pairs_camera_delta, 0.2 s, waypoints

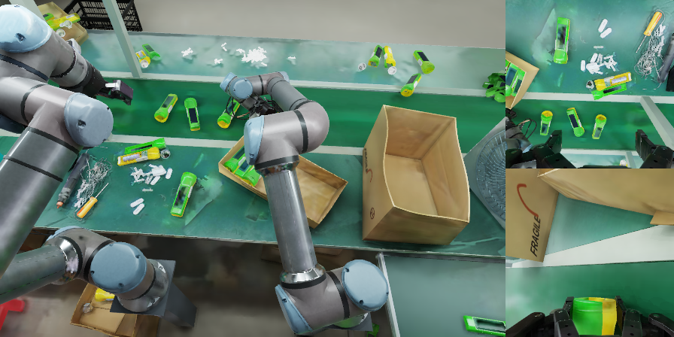R 134 -178 1221, 76 54 35, -63 48 61, 52. L -374 -180 747, 1 13 99, -100 -4 1, 88. Camera 936, 1 -57 -82

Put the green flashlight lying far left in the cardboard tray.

R: position x=+0 y=+0 z=+0 rotation rx=+0.0 ry=-0.1 rz=+0.0 grip=+13
